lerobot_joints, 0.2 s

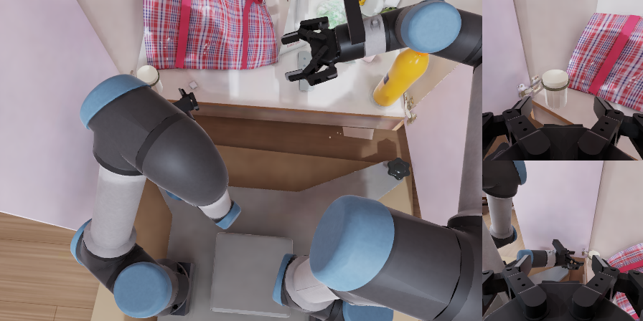R joints -195 -83 87 -48 -30 -141, 500 -30 427, -12 93 -35, 99 13 0, 85. L joints -215 -55 143 -222 -30 -41, 541 298 136, 78 51 -35, 54 -84 0, 85. Camera 50 36 1042, 32 2 -95, 8 -100 0
{"right_j1.pos": -195.4, "right_j2.pos": -82.7, "right_j3.pos": 87.1, "right_j4.pos": -47.7, "right_j5.pos": -30.3, "right_j6.pos": -141.0, "right_grip.pos": 100, "left_j1.pos": -214.7, "left_j2.pos": -55.5, "left_j3.pos": 142.8, "left_j4.pos": -222.1, "left_j5.pos": -30.2, "left_j6.pos": -40.9, "left_grip.pos": 100}

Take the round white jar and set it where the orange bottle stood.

{"right_j1.pos": -195.4, "right_j2.pos": -82.7, "right_j3.pos": 87.1, "right_j4.pos": -47.7, "right_j5.pos": -30.3, "right_j6.pos": -141.0, "right_grip.pos": 100, "left_j1.pos": -214.7, "left_j2.pos": -55.8, "left_j3.pos": 143.1, "left_j4.pos": -221.9, "left_j5.pos": -30.3, "left_j6.pos": -41.0, "left_grip.pos": 100}
